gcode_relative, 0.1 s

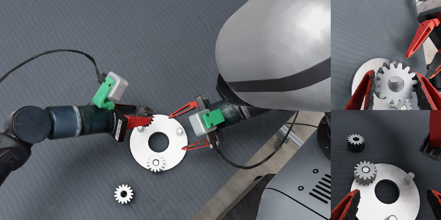R 230 39 91, 43 79 -44, 90 -37 22, 65. L 310 83 120, -36 -74 -58, -86 2 51, 42. Camera 122 193 805, 22 -22 -95, -70 -71 0

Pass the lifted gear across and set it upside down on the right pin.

T1 G91 G1 X1.9 Y-2.7 Z5.1 A1.1 B-2.1 C-0.1 S66.2
T2 G91 G1 X-0.2 Y-0.4 Z4.0 A-2.7 B3.1 C0.5 S27.6
